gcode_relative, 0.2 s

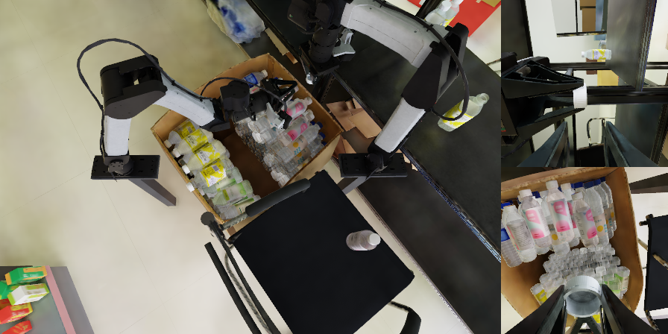R 210 -185 178, -1 -1 -100, -90 -43 1, 31. L 178 -123 165, 43 -90 -2, -1 1 -100, 32. Camera -291 2 829, 33 -1 -94, -1 -100 0

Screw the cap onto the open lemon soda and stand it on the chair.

T1 G91 G1 X0.2 Y0.1 Z0.3 A0.0 B-0.1 C-0.1 S26.6
T2 G91 G1 X0.3 Y-1.3 Z0.1 A0.0 B0.0 C0.0 S31.7
